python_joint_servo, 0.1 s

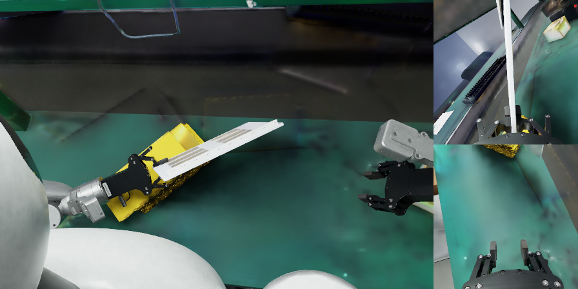R joints 80 110 -100 -113 41 -2 64, 258 -328 212, 19 65 -74, 97 -25 3, 35. L joints -58 56 127 -95 3 -40 47, 313 72 133, 46 -89 1, -71 -37 -60, 6. Camera 20 -201 873, 41 20 -89, 11 -98 -17
right.servo_j([1.393, 1.928, -1.738, -1.964, 0.718, -0.041, 1.115])
right.gripper.move(0.035)
left.servo_j([-1.004, 0.980, 2.225, -1.663, 0.061, -0.692, 0.812])
left.gripper.move(0.006)

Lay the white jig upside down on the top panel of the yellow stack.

right.servo_j([1.337, 1.968, -1.732, -1.924, 0.759, -0.076, 1.097])
right.gripper.move(0.036)
left.servo_j([-0.995, 0.992, 2.243, -1.683, 0.000, -0.733, 0.794])
left.gripper.move(0.000)
